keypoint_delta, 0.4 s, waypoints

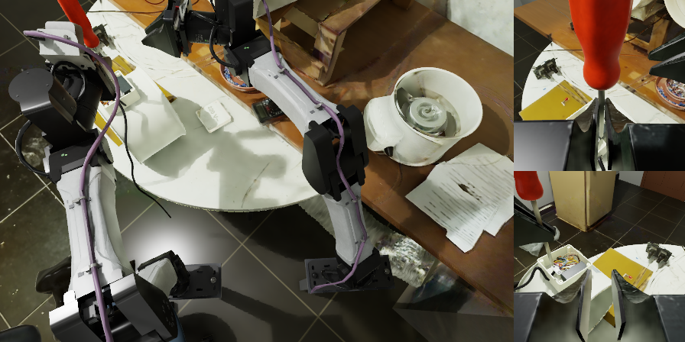R -217 469 494, -100 -5 8, 8 -8 99, 21. L -294 467 425, 1 2 100, 100 3 -1, 5. Camera 798, 0 92 38, 100 0 0

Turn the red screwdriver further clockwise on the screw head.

R497525507501512485497520494 L538497514388501485403502468
